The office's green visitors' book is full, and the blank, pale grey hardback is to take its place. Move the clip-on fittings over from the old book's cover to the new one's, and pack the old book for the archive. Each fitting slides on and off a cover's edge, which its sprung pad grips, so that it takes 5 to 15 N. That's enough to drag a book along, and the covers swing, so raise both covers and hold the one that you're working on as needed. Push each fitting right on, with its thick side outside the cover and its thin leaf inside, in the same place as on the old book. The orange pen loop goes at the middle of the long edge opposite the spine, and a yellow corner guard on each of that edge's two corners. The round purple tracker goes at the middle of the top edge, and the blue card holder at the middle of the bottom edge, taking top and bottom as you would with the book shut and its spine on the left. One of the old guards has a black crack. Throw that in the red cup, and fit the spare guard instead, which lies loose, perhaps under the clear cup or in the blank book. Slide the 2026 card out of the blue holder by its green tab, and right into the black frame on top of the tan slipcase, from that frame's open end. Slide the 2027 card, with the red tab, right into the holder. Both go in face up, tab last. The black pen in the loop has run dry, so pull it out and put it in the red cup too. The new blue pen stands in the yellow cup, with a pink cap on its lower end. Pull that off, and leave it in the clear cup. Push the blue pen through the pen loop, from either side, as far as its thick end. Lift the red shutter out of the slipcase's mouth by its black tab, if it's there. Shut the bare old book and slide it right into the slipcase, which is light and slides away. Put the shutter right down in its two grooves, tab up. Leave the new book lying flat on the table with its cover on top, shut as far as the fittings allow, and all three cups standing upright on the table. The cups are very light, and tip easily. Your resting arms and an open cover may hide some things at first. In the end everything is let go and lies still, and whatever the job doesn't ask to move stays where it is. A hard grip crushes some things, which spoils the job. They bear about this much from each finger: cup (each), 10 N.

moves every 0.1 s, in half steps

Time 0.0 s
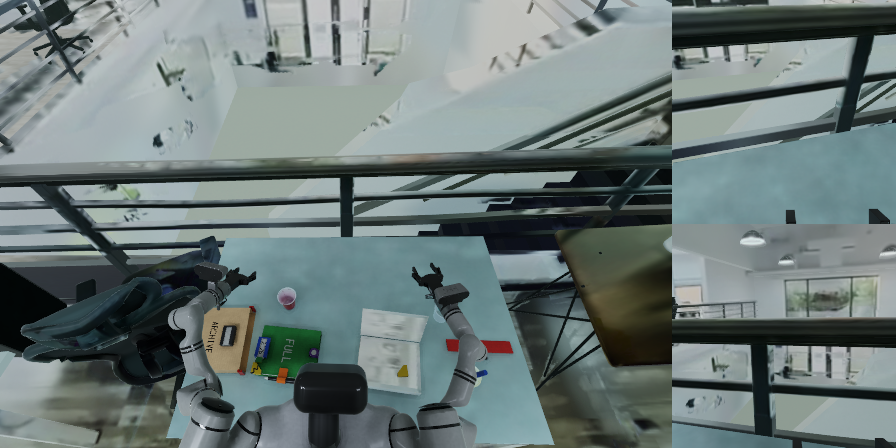C551 R571751400476523594597502524064e566744277 L409756400523559577596498472064e404736295

L511502485496510506500
L520502470493518513500
L527502456489526517500
L528504450488530521500
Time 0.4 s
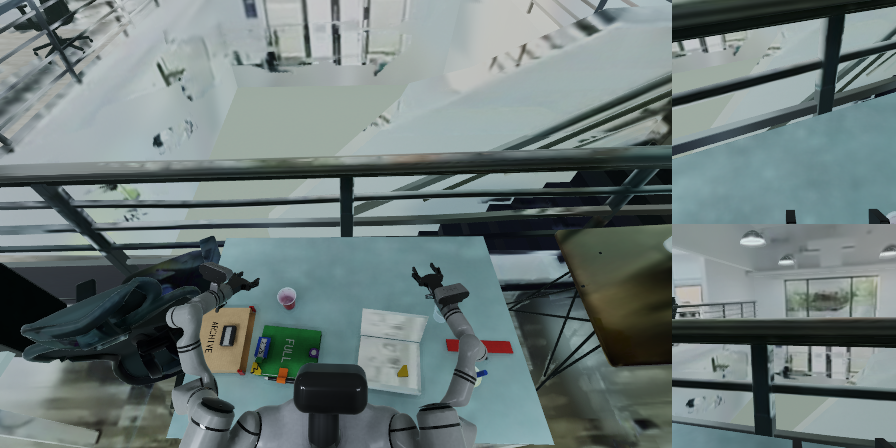C551 R571751400476523594597502524064e566744277 L414756394528566570591504459064e401734296

L528504448488530521500
L528502450488530521500
L532502451488532521500
L532500451488532521500
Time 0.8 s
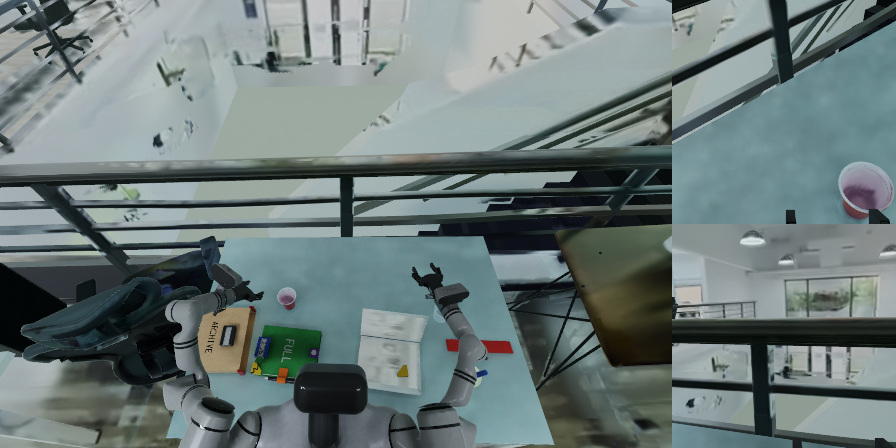C551 R571751400476523594597502524064e566744277 L419758384532575558581511442064e397730297

L532500451488532521500
L532500451488532521500
L532502449488532521500
L532504447488532521500
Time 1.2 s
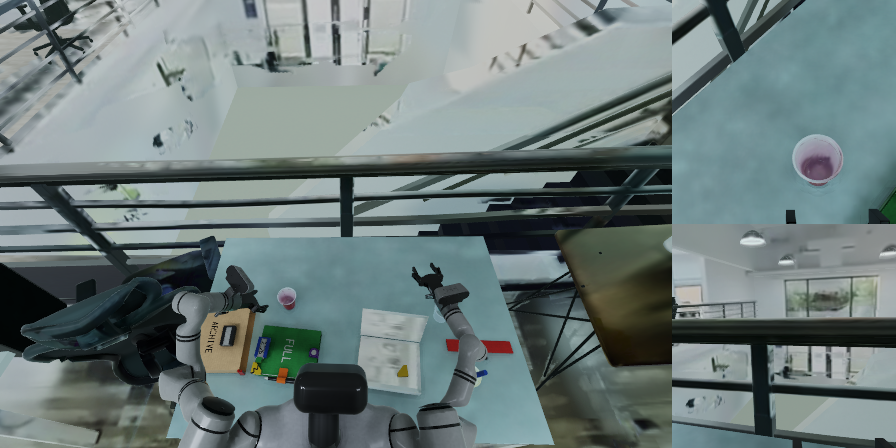C551 R571751400476523594597502524064e566744277 L426759373531585543564515424064e395726301

L532506445490530521500
L532506443490530521500
L532510441488530521495e487472517
L532512443487530519495e483468517
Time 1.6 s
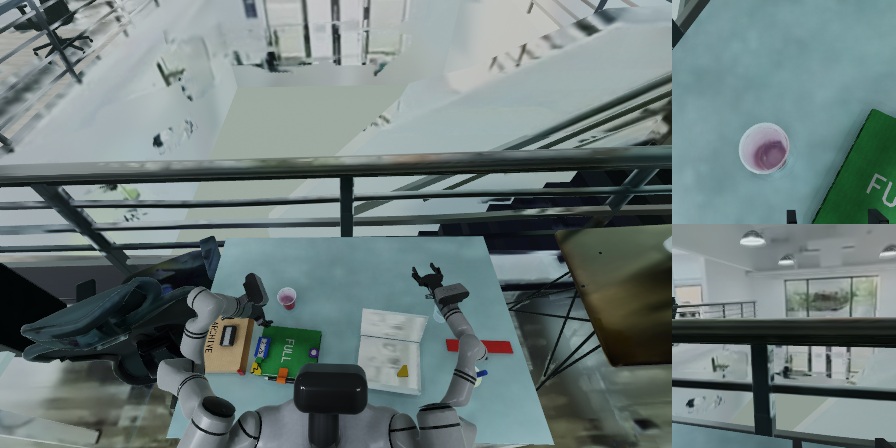C551 R571751400476523594597502524064e566744277 L434761360526593527541515410062e394722306

L528512444489528519494
L528514442491526519500
L532516441491526517494
L532520441491524513495e495478512
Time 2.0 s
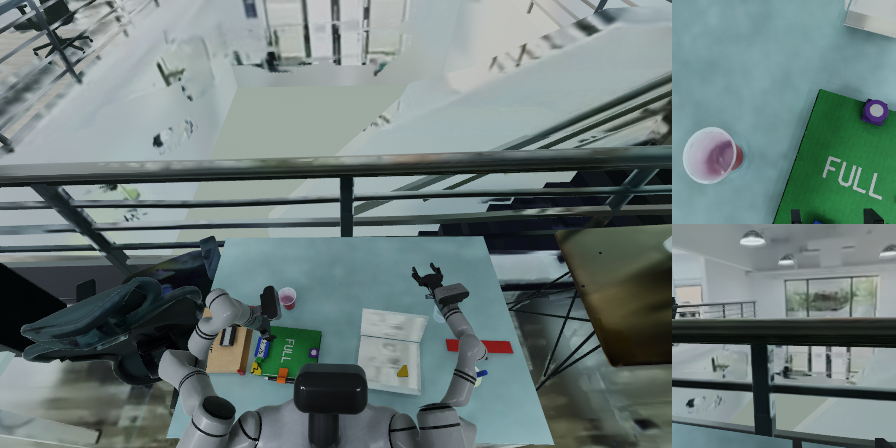C551 R571751400476523594597502524064e566744277 L438764349518597517524513404056e395720309

L530522442491522513492e487474511
L522522442493520515494
L524524446495520512491
L526528442495518510493e507494512
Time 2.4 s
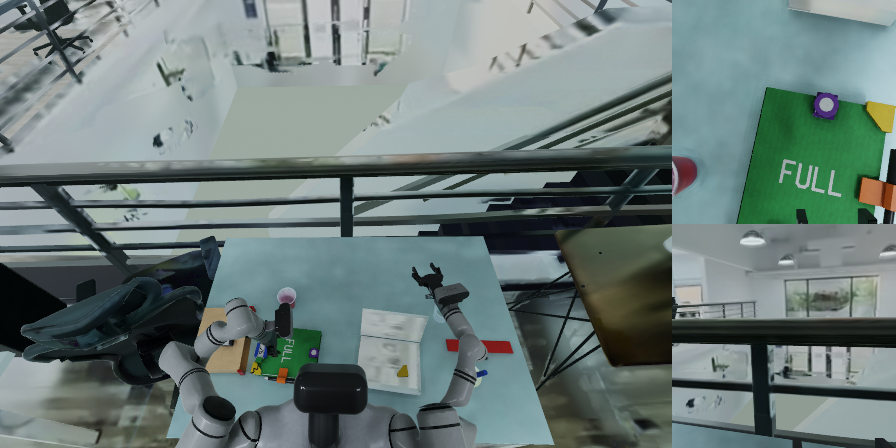C551 R571751400476523594597502524064e566744277 L444769337511599509509508401047e396717311

L526528442495516508490e503486514
L522526446495518508493
L514514469496510506500
L514512471496508504494
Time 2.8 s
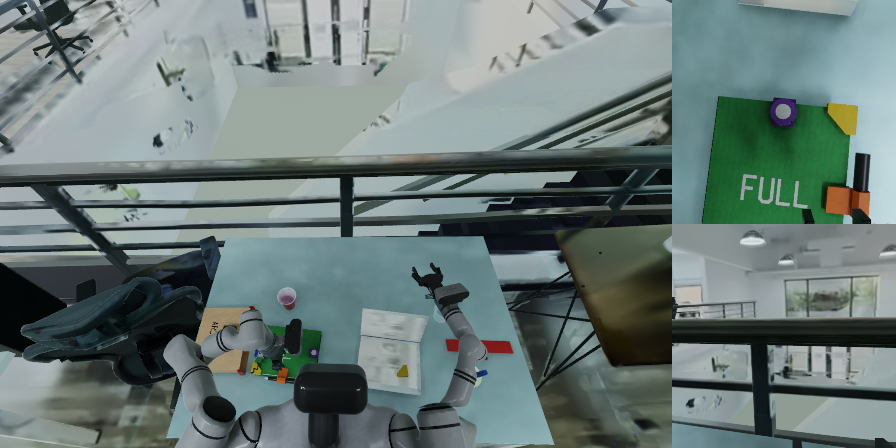C551 R571751400476523594597502524064e566744277 L448775326506600504499504400036e398716313

L514516469496510506494e505480518
L516518467496512506500e505474520
L509508483500508504500
L507506485500504502495
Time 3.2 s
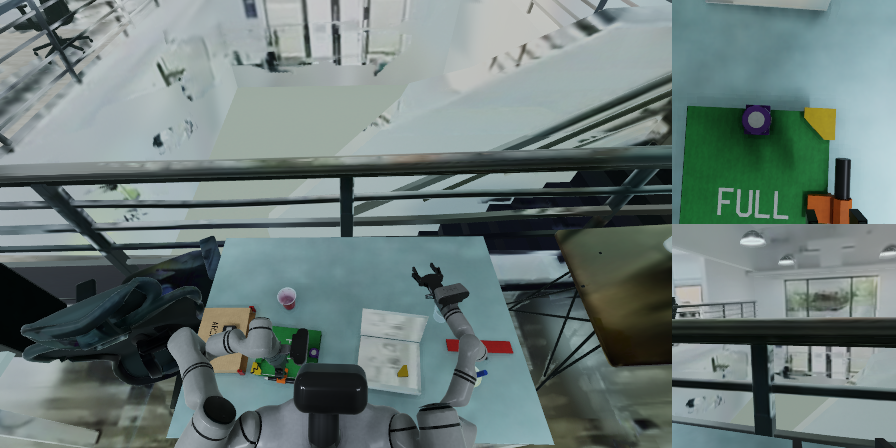C551 R571751400476523594597502524064e566744277 L450778321503600502494502400031e399714316

L509508483498504502495
L507508483498506502500e507486512
L507506487e503480514
L503504490500504502500
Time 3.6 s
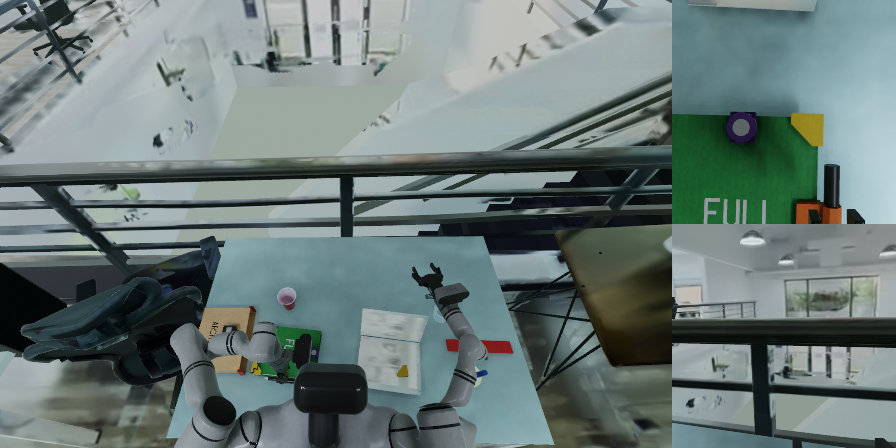C551 R571751400476523594597502524064e566744277 L451779318502600500491501400027e400713317

L503504490500504504500
L507506487498504502500
L505504492
L502502496e502490506
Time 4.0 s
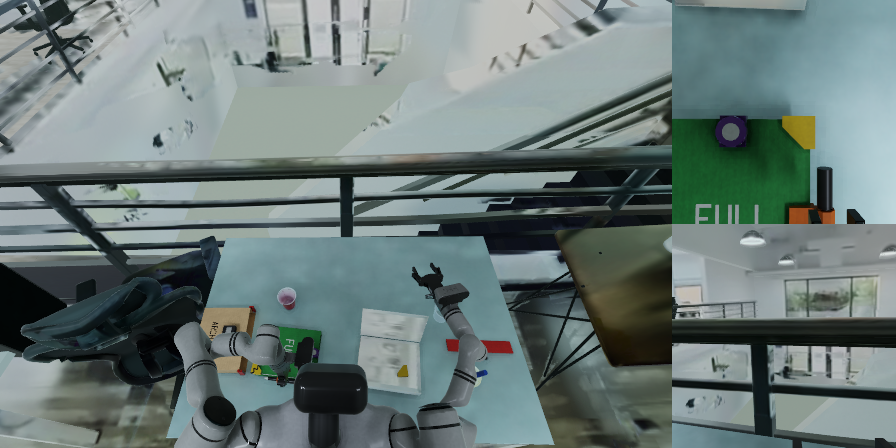C551 R571751400476523594597502524064e566744277 L452780316500600500490500401027e402713318

Le500490506
hold
hold
hold
L508520499500502502500
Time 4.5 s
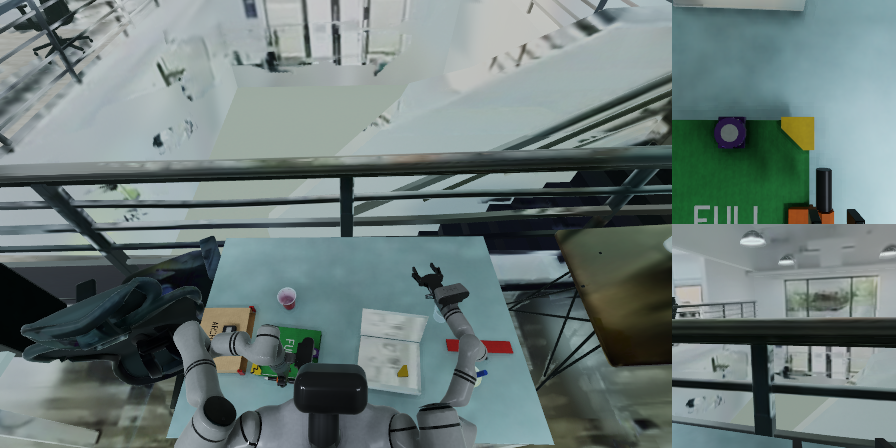C551 R571751400476523594597502524064e566744277 L452781316500600500489500401027e402712318

L514542499
L518556497
L514558495
Re519494489 L508550495
